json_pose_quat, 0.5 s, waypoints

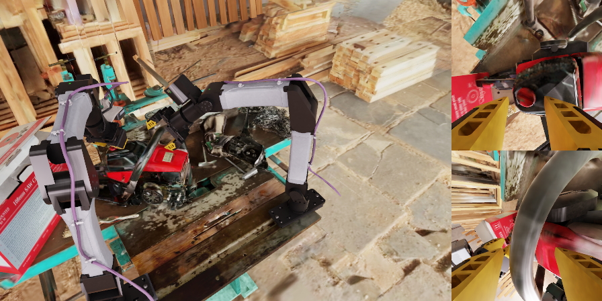R 328 22 237, 46 58 -67, -57 -39 -72, 70. L 371 162 232, 25 -23 -94, -67 -74 0, 47. Camera -432 224 837, 65 -38 -66, -51 -86 0
{"right": {"position": [0.328, 0.022, 0.237], "rotation": [0.393, -0.827, 0.390, -0.094], "gripper": 0.070}, "left": {"position": [0.371, 0.162, 0.232], "rotation": [0.061, 0.919, -0.355, 0.159], "gripper": 0.047}}

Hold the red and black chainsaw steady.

{"left": {"position": [0.372, 0.162, 0.228], "gripper": 0.031}}
